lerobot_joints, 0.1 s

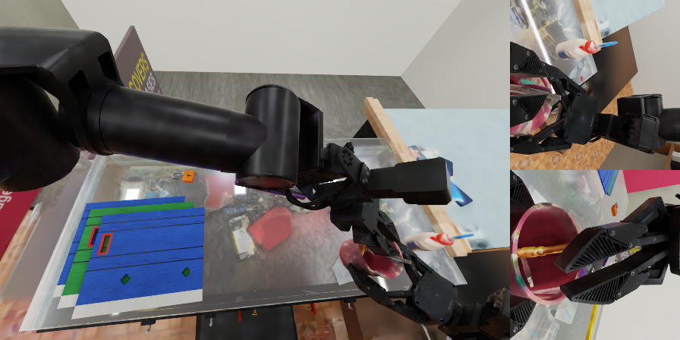R joints -54 -100 136 -118 -25 -51 -19, 198 -246 214, 72 60 -34, 64 -77 0, 85. L joints 93 171 79 -105 66 22 -24, 197 -273 287, -41 -72 -56, -87 50 0, 20. Camera 164 26 656, 50 -10 -86, -8 -99 7
{"right_j1.pos": -53.7, "right_j2.pos": -100.5, "right_j3.pos": 135.5, "right_j4.pos": -118.5, "right_j5.pos": -24.7, "right_j6.pos": -51.3, "right_j7.pos": -19.5, "right_grip.pos": 83, "left_j1.pos": 93.3, "left_j2.pos": 170.6, "left_j3.pos": 78.8, "left_j4.pos": -105.4, "left_j5.pos": 65.5, "left_j6.pos": 22.0, "left_j7.pos": -23.6, "left_grip.pos": 20}

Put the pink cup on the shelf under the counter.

{"right_j1.pos": -53.7, "right_j2.pos": -100.4, "right_j3.pos": 135.5, "right_j4.pos": -118.4, "right_j5.pos": -24.8, "right_j6.pos": -51.3, "right_j7.pos": -19.4, "right_grip.pos": 61, "left_j1.pos": 93.2, "left_j2.pos": 170.6, "left_j3.pos": 78.8, "left_j4.pos": -105.5, "left_j5.pos": 65.5, "left_j6.pos": 22.1, "left_j7.pos": -23.5, "left_grip.pos": 21}
